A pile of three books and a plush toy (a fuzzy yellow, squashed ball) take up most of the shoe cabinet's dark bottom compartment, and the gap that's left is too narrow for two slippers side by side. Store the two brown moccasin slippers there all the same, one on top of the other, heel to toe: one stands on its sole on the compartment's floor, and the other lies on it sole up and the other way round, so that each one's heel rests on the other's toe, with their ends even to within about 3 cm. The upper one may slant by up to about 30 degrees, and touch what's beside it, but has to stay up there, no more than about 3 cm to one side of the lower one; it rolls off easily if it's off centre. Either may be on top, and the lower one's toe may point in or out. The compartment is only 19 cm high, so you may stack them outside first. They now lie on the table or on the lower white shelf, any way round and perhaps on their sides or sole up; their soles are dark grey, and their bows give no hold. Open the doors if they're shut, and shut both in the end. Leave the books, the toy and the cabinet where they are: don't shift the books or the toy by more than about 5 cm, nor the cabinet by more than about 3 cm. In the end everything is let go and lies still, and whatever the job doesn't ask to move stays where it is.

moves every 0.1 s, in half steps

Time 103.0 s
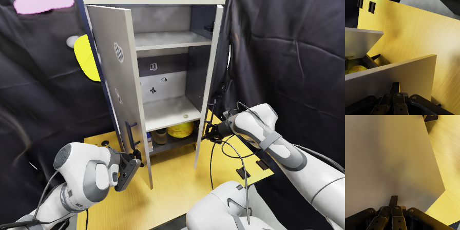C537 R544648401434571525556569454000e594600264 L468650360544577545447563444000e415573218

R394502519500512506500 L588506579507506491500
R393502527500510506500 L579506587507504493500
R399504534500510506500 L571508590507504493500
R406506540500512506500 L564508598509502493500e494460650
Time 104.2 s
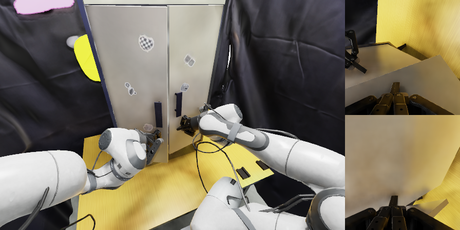C537 R510647419432563538546577455000e598589285 L489648397546566559450575456000e414564267

R473516554498512496500 L505516587510498499500
R475516560498514498500 L501516584510498501500
R482516549496512498500 L495514588512498501500
R489516533496510498500 L493516590512496501500
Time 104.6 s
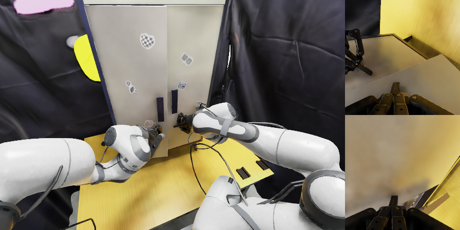C537 R506647425433562541545577455000e597584293 L489648407545562564451577460000e413566278

R498514520494508498500 L489516589512496501500
R505512512494508498500 L487518589512496501500
R505510512496508500500 L490518567508498501500
R505510512496508498500 L494518546
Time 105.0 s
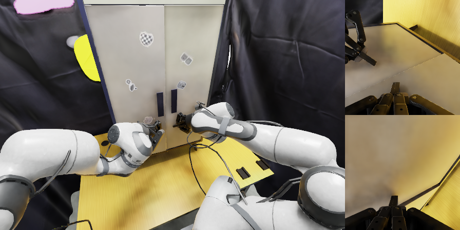C537 R506647425434563541545577454000e596584294 L487648417543559568451579463000e411568288

R529510494496506498514 L498518526
R552510474496506498507 L499514512
R554508472496506498500 L497514508
R566502455498504500525 L495514508
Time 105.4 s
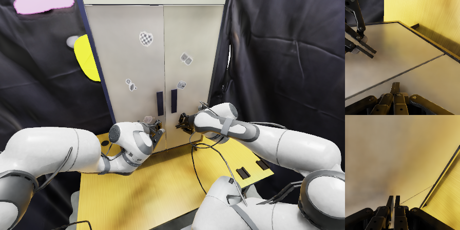C537 R511648425435564541543576451009e596584290 L488649419544558569451579464000e411569290

R568502435498500500530 L495514508
R553504436500496498525 L493512507
R556502428502496498540 L490508477498498502514
R557502422502496498540 L484504447498496506507
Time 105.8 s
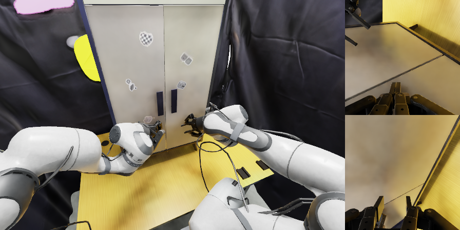C537 R521648419435564541542575449045e596589280 L488650419544559568451579464008e411570291

R544504431502496498540 L483500442498496506505
R529504446502496498538 L481498420497494508525
R509506463502496498528 L479496408497494508530
R498508474502496496519 L478496404497494510527
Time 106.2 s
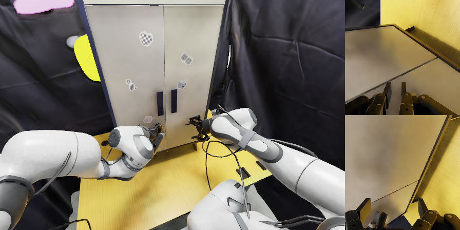C537 R525647414434563541541576449083e595594271 L488651412542560568450578462025e412568286

R496512480502496494509 L477496420497494508517
R497512482500496494500 L474498428498494506540
R499510482500496494500 L475500434498494504540
R501508484 L479500436496494504540
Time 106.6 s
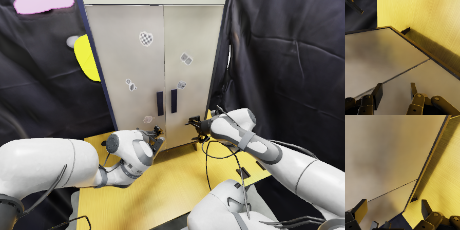C537 R525648413435564540543575450088e595595271 L486650406539561569448577462054e413566279

R503504488 L483500438498496504540
R503502492 L485500443498498504530
R502500496 L486500447498498504521
L486500449498498504512
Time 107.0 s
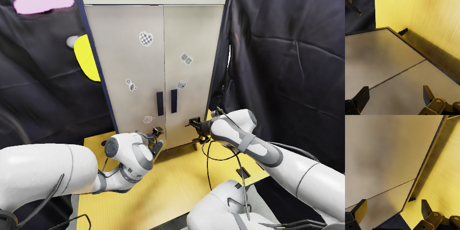C537 R525648411435565540544575450088e594595269 L485650402538561569448576461087e414565275

L486500449
L488500453
L489500459
L489498465
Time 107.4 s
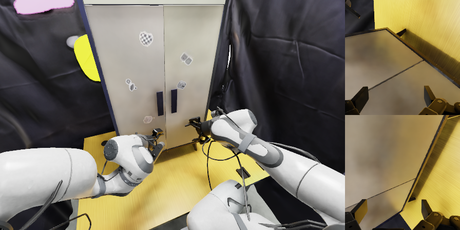C537 R525648411435564540544575451088e594595269 L485650399537562570447576461089e415565272

L489498469
L490500471
L490500473
L492498475
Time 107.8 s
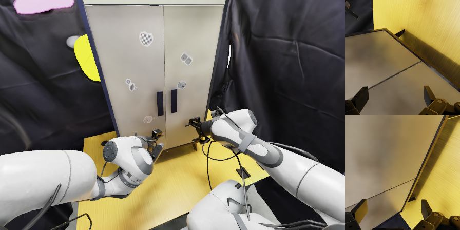C537 R525648411435564540544575451088e594595269 L484651398536562569448575460089e415564271

L494492481
L497492490
L498494496
hold
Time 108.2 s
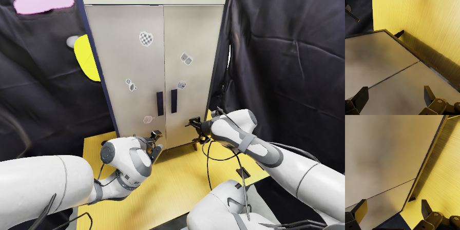C537 R525648411435564540544575451088e594595269 L483650395536562569447575460089e416564266

L502502504
L502504504
L504504504
L504504504
L504504504
L504504504
L504504504
L504502504
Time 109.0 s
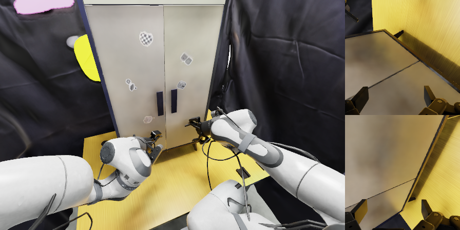C537 R525648411435564540544575451088e594595269 L483650395536563569447575460089e416564266

L504500504
L504498504
L504496504
L504494504
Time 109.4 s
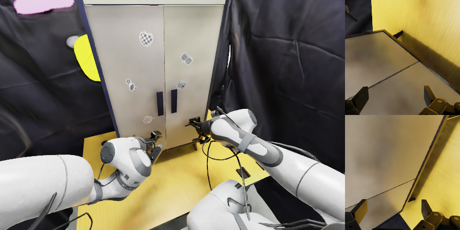C537 R525648411435565540544575451088e594595269 L483651395536563568447575460089e416564267

L504494504
L502496504
hold
hold
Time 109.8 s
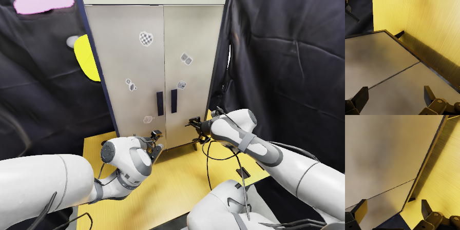C537 R525648411435565540544575450088e594595269 L484650395537563569447575460089e416564267

hold
hold
hold
hold
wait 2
